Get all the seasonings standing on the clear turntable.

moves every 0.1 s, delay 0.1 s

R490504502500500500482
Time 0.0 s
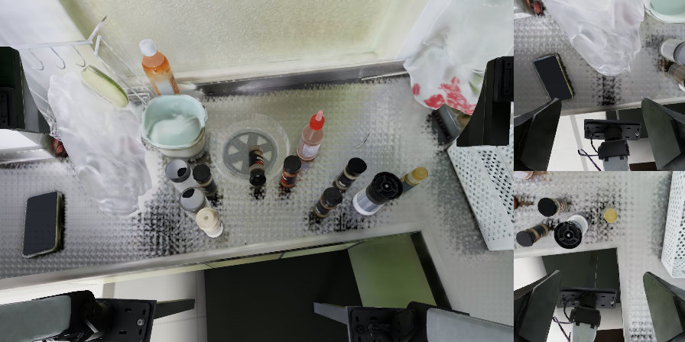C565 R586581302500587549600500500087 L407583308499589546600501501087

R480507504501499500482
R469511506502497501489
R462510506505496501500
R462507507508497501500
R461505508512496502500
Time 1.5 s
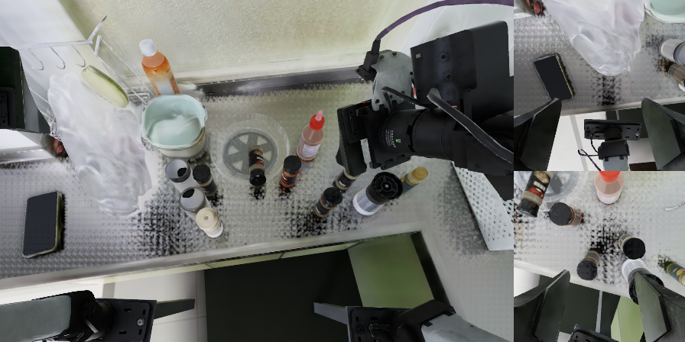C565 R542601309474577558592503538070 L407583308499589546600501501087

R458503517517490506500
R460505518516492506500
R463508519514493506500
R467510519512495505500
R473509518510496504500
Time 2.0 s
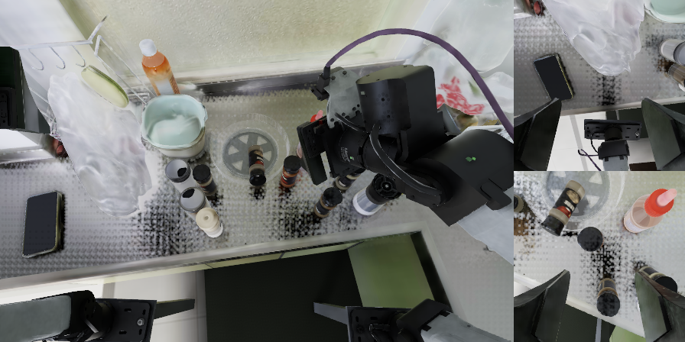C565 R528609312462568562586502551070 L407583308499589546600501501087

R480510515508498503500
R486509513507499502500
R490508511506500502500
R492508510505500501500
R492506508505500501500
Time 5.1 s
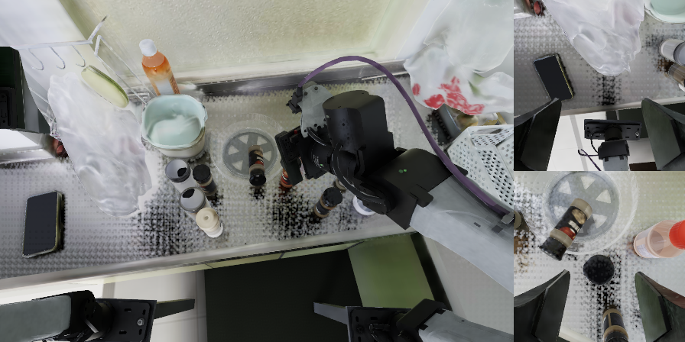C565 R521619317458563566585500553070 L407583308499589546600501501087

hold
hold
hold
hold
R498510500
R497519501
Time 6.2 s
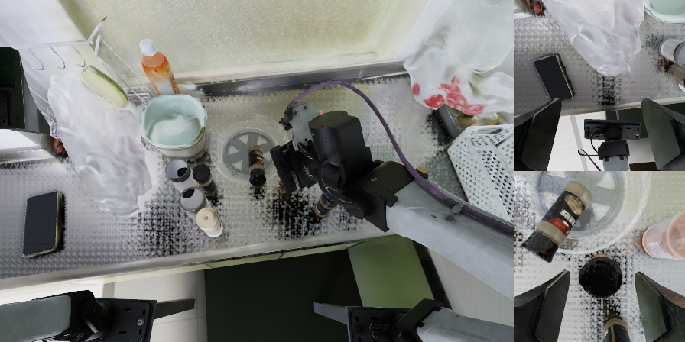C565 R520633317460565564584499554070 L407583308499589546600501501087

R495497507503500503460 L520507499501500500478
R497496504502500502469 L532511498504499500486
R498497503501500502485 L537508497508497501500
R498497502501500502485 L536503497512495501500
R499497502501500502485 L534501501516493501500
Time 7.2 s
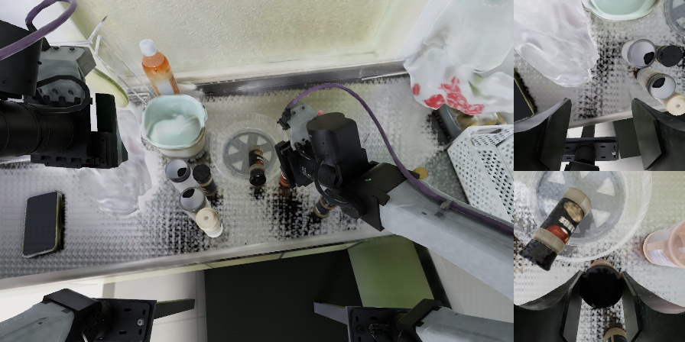C565 R519634319459563566584499554039 L437596304502582557600502494065

R499463501 L528496512526489498500
R499449502 L530496513526488497500
R498440503502500503490 L528496512525489497500
R497435504503500503490 L529495512526489496500
R497436504502500502490 L529494512527488496500
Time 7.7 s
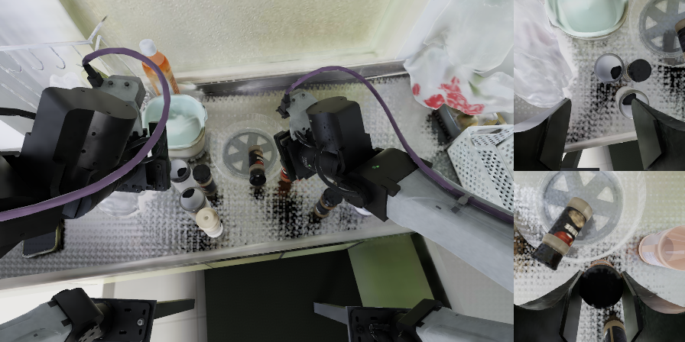C565 R518625320460565564584499554039 L453603303501568574600504494065

R496441505502500502490 L528493511526489495500
R490452514 L529494511525489495500
R485468521500499501490 L530497512525489496500
R481480526 L530499511524489497500
R478487528498498500490 L531500510524490496500
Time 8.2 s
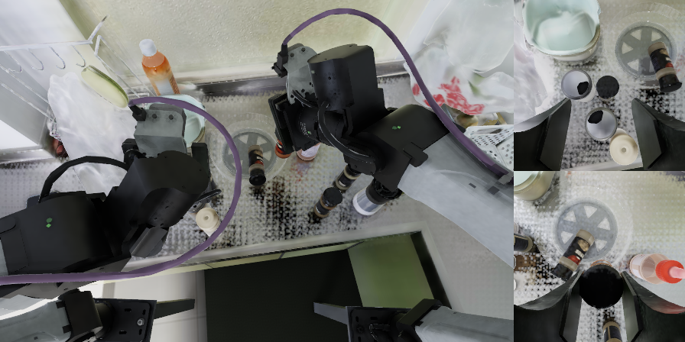C565 R513608327458562567585499553039 L468607303501548588600504497065

R477485530499497500490 L531499511525490495500
R476482530500496501490 L530498510524491494500
R475482531501496502490 L531500509523491495500
R476484530501496502490 L532500508523492495500
R475486530500495502490 L534502507522492496500
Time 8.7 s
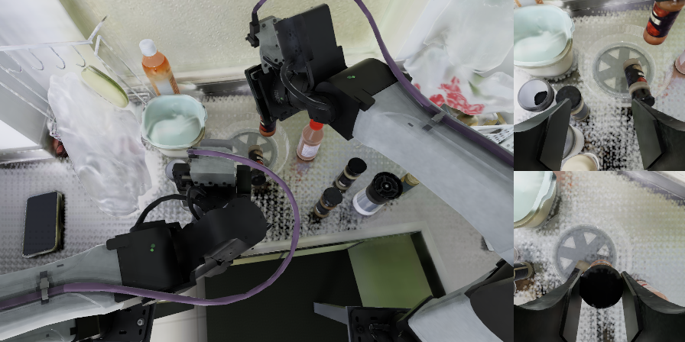C565 R504607341459563566584499554039 L484614304499527596600503500065

R475491530500495501490 L532506507519492496500
R476494528500495501490 L529505508516492495500
R480497524499496501490 L523504508513493495500
R484496517499496501490 L517501507510494495500
R490499509499496501490 L510500507508494495500
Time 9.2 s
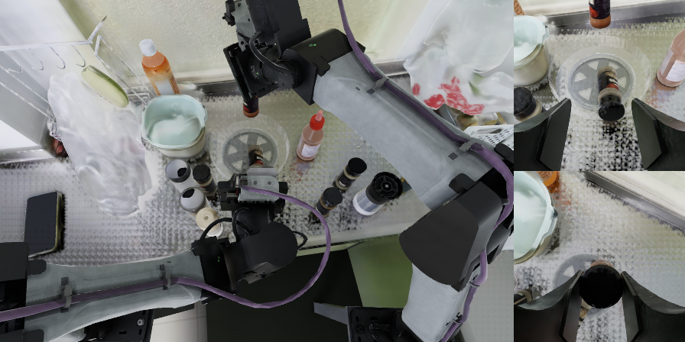C565 R495609355457563565583499556039 L497623306497510599600504502065

R495501503500497501490 L505500507506495495500
R497502501500497502490 L503501508504496495500
R496503501500497502490 L501502507503496496500
R496504502501497502490 L500503506502496498500
R495501504502497503490 L499505507501496499500
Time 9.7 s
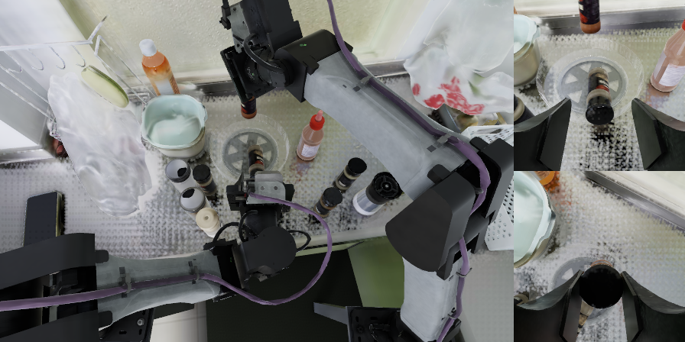C565 R494612356458565564583499556039 L501626308497505600600500503065

R494501505502497503490 L499505508501496499500
R494500505502497503490 L499505509501496499500
R494499505502497503490 L499505509501497499500
R494499504502497503490 L500502507501497499500
R495499504502497503490 L500499506501498499500
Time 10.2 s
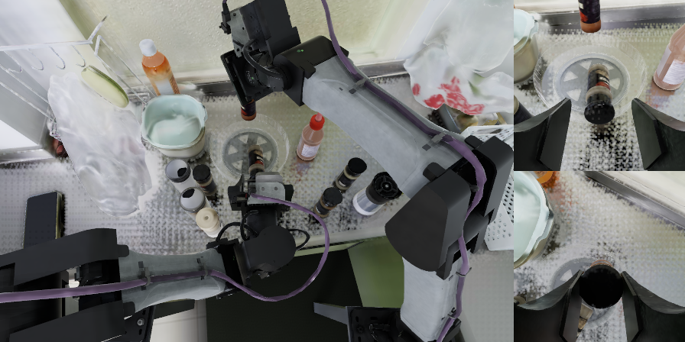C565 R493615356458564564583499556039 L500629309496505600600500504065

R495497504502497503490 L500498505
R495495503502497503490 L500498505
R495493503502497503490 L500499505
R495494503502497503490 L500499505
R495494503501497503490 L500499505
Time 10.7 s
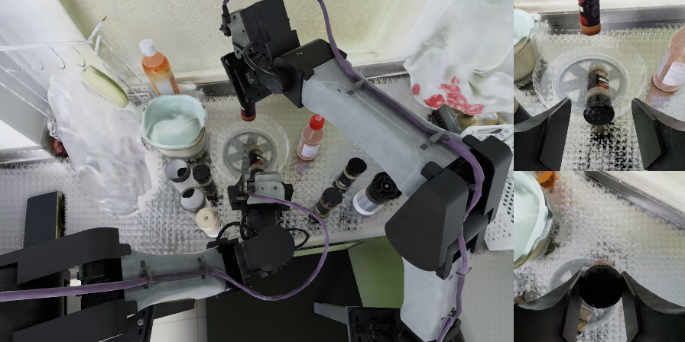C565 R493616356457564564583499556039 L500629309495505600600499505065

R495494503501497503490 L500499505
R495494503501497503490 L500499505
R496494503502498503490 L500499505
R496493503502498503490 L500499504
R496493503502498502490 L501499502
R497494503501498502490
R497494502501498502490
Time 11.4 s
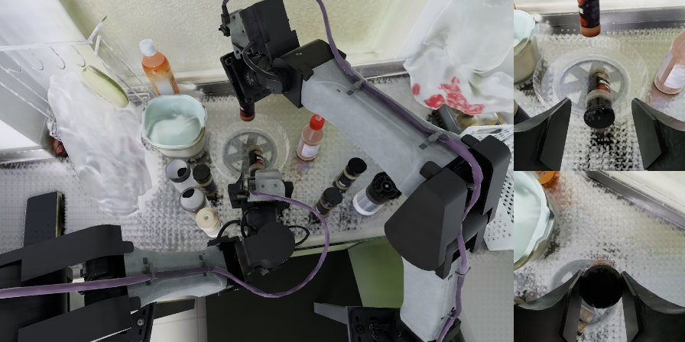C565 R493616356457564563582499557039 L500629310494505600600500506065

R497494502
R498493503502498502490
R498493503
R498493503
R498493503
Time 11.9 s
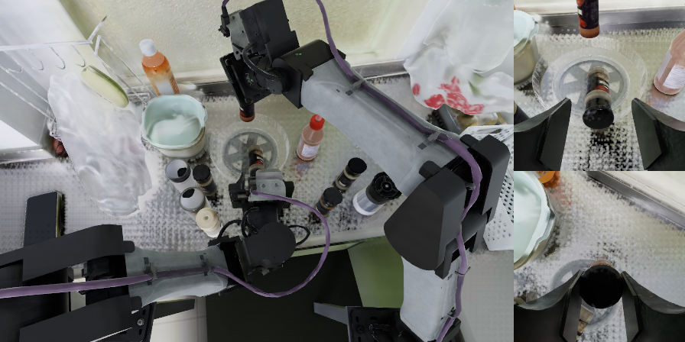C565 R493616356456564563582499557039 L501629310494504600600499506065

R498493503
R498493503
R498493503
R498493503
R499494503
R499494502
R500494502
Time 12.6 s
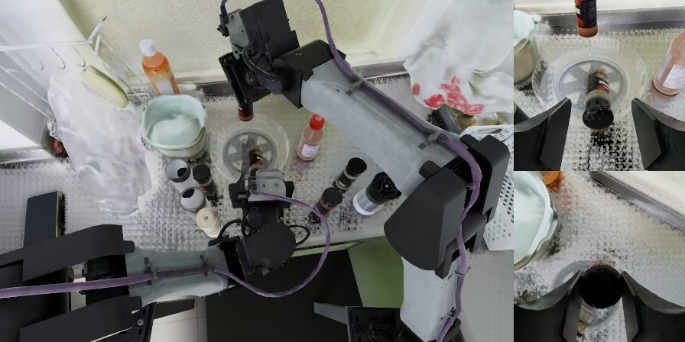C565 R492616356455563563581500559039 L501629310494504600600499506065

R500495502
R501506502503500502490
R502517503504500504490
R502526502503500504490
R501517503504500504490
R498499511507501505490
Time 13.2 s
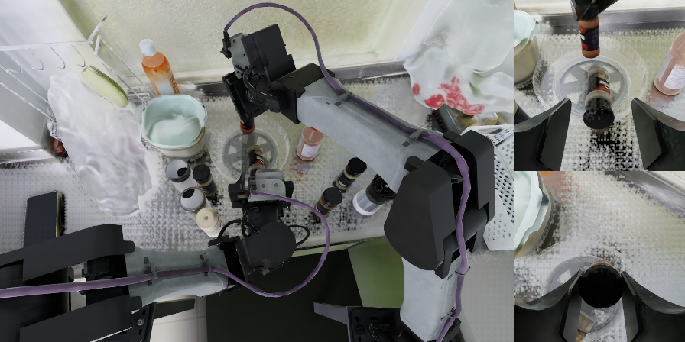C565 R492628355455566560580501559039 L500629310494504600600499506065

R497494514508501505490
R499493511506501504514
R501497507503501503510
R503498504501501501508
R505500501
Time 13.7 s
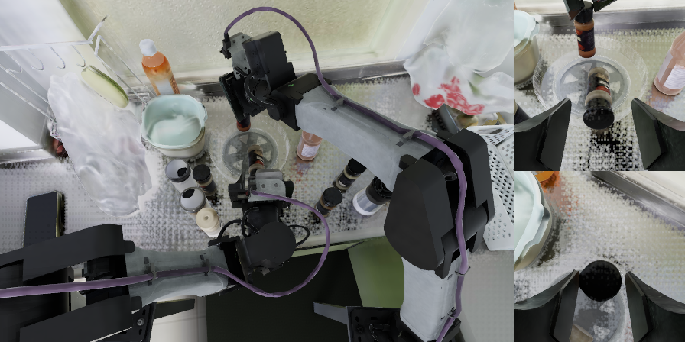C565 R490627358451558565580500560049 L500629310494504600600499506065

R510493496
R513484492
R517471486 L499505503501499500500
R521459480 L498510507
R524448477 L497514509
R528448472498502499520 L497514511
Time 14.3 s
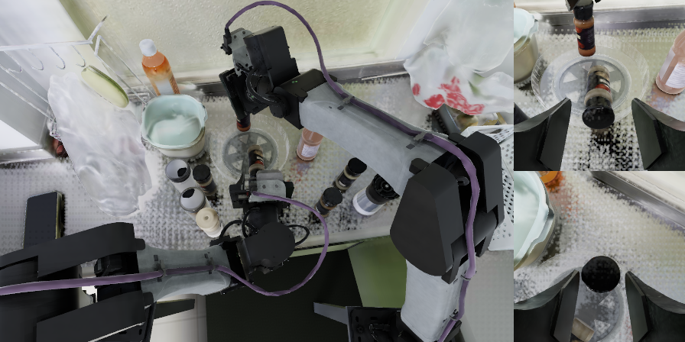C565 R491622356451558565580500560049 L500631311493504600600500507065

R532456468497503498520 L500514511501500498500
R534464464496503497513 L502515512
R538476459494505496500 L504513510
R541483457493507496500 L505509509500503498500
R542487457492508496500 L507507507500503498500
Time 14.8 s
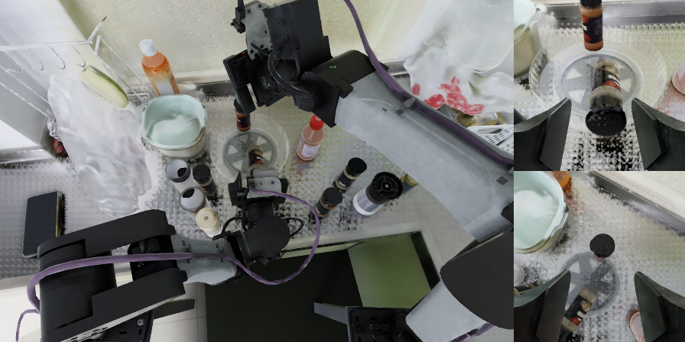C565 R498605346450556567580500560068 L498638315489503599599501511065

R534492468493508496500 L507504505500504498500
R535494468493509497500 L507503503500504498460
R538499465493510496500 L506502502500504498460
R543500457492511496500 L506502501500504499474
R536496467494510497500 L505502501500504499486
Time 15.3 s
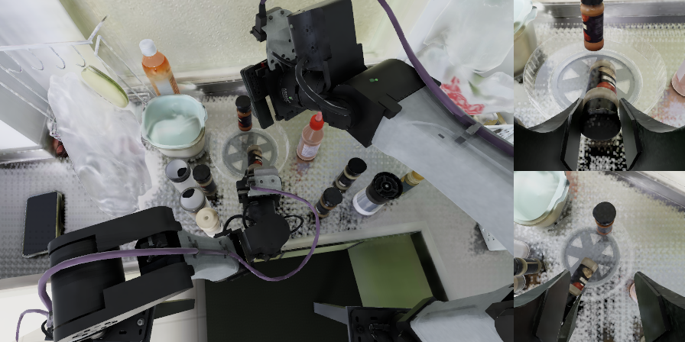C565 R507601335454559566582501557068 L499639317489503599599499511038

R535495467495511497500 L505502501500504499486
R537500464494511497500 L505502501500504500486
R542506457492512496500 L504502501500504500490
R535504465493510496500 L504502501499504500490
R534503466494510496500 L504502501499503500490
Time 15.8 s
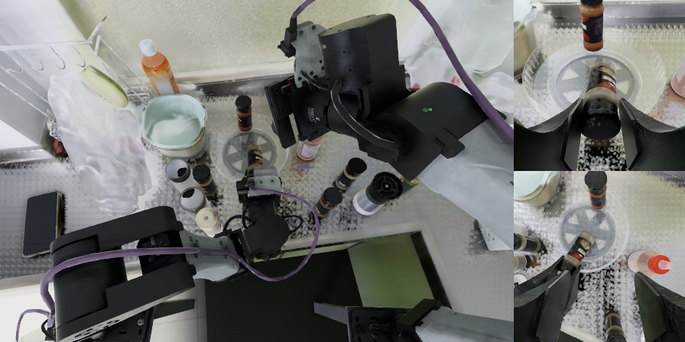C565 R516598323459561568586501551069 L499639317489503599599498511038

R536507463494511496500 L504502501499503500490
R542511456492512495500 L504503501499503501490
R535508464493510496500 L504503501499504501490
R534509465494510497500 L504496499499504500490
R535516462494510496500 L504489498499504500490
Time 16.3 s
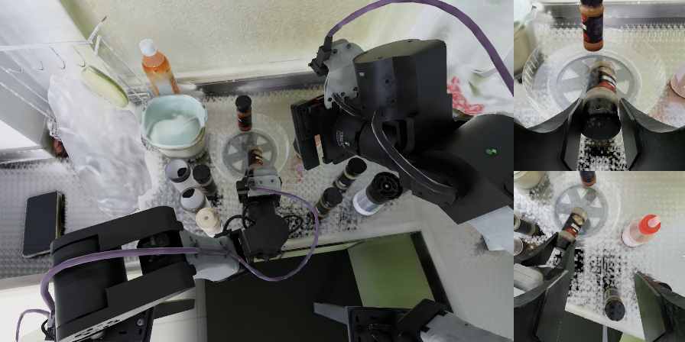C565 R525597313465563570590502544069 L499639317489503599599498511038

R540522456492510495500 L504482496499503500490
R533515465494509496500 L504482496499503501490
R529521470495508496500 L504470494498505500490
R528533473494508496500 L504459493497505498490
R530542471494508496500 L504450491497506497490
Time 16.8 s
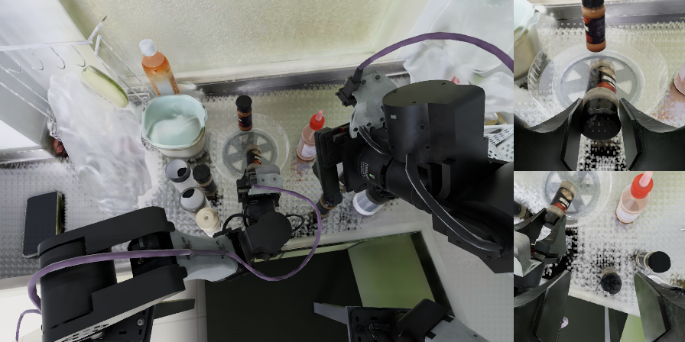C565 R534602302470565569592501539069 L498636316489504599599503511038

R522542482497507497500 L503458493492508499490
R514539495500506499500 L503471496487511502490
R508531503501506500500 L503485497485511503490
R506517504502505501500 L500492497481513505490
R505504505502505501500 L496495499478513506490
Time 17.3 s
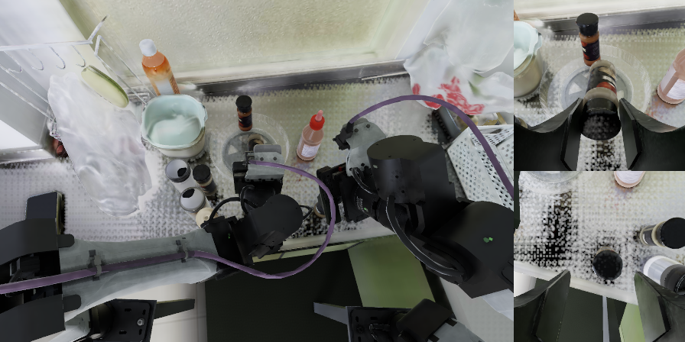C565 R538619296473570566593500538069 L499623315496513599600504504038

R506500503501505501500 L494493499476514506490
R508502501500505500500 L494489497475514504490
R509504499499505499500 L494489495475514504490
R509504498499505499500 L493491493474514504490
R509505497498505499500 L492491492474514505490
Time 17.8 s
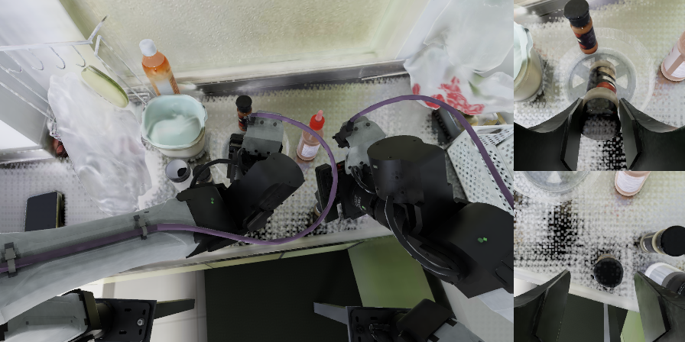C565 R537619298472568568593501538069 L497621319506539592599512489038

R509505497498505499500 L491490492474514505490
R510505497498505498500 L491488491474515504490
R510505497498505498500 L491489490474515505490
R509505497498505498500 L490493489474516506490
R509505497498505499500 L491499488473516508490
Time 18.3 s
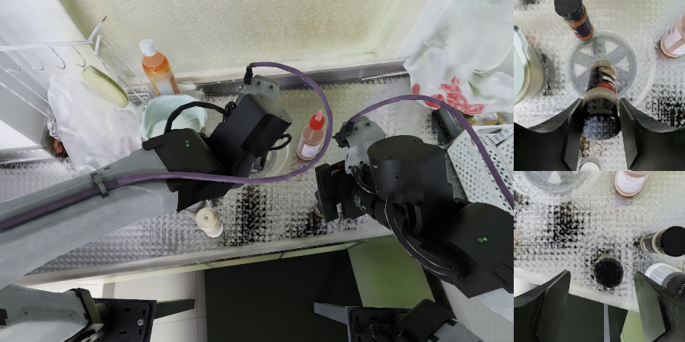C565 R537619298472568568593501538069 L494615321514563576596511473038

R510505497498505498500 L490505487472517509490
R510505497498505498500 L489506486471517510490
R510505497498505498500 L488503485471517509490
R509505497498505499500 L488500484471516508490
R510505497498505498500 L485499483471516508490
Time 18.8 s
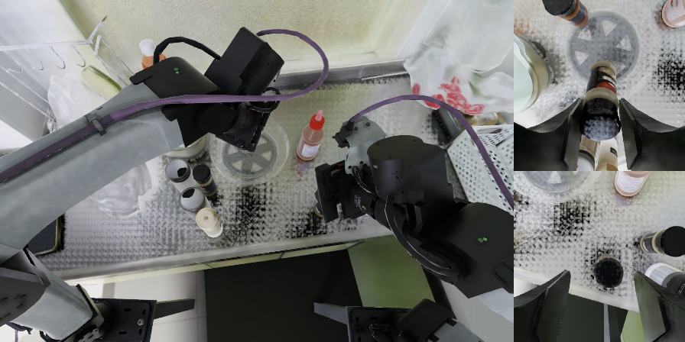C565 R537619298472568568593501537069 L492613325517583554590510456038

R509505497498505498500 L482499482470516509490
R509505497498505498500 L483501479476513507490
R509505497498504499500 L485508476481510505490
R508505496498504499500 L486512473484507504490
R508505496498504499500 L492512478488506502490
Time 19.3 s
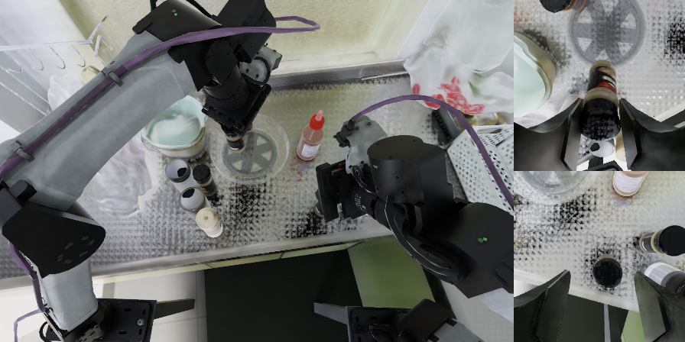C565 R538619298473568569593501536069 L488612327516593534583506445038

R508505496498503499500 L493513483489504501490
R508505496498503498500 L493515485490503502490
R508505496498503498500 L493514487491503501490
R508505496498503498500 L494515488491503501490
R508505496498503498500 L495514488491502501490
